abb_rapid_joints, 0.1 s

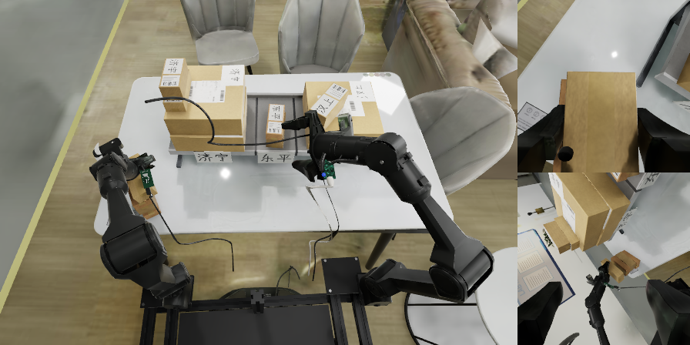R joints 36 73 -89 21 56 86, 253 -33 403, 47 70 -54, -56 -24 -79, 83. L joints 30 83 -61 -15 45 10, 325 435 176, 48 12 -87, 44 -89 13, 62. Camera -136 49 954, 50 0 -87, -1 -100 -1
T_ROB_R: MoveAbsJ [35.6,72.7,-89.5,21.0,56.4,86.3], vmax, fine, tool0;
T_ROB_R: g_MoveTo 83.2;
T_ROB_L: MoveAbsJ [29.9,82.9,-61.2,-15.2,44.7,9.8], vmax, fine, tool0;
T_ROB_L: g_MoveTo 62.2;

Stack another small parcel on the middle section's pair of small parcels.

T_ROB_R: MoveAbsJ [36.9,72.4,-90.9,17.9,56.5,87.7], vmax, fine, tool0;
T_ROB_R: g_MoveTo 83.6;
T_ROB_L: MoveAbsJ [27.9,79.1,-62.6,-20.3,50.2,4.2], vmax, fine, tool0;
T_ROB_L: g_MoveTo 50.8;
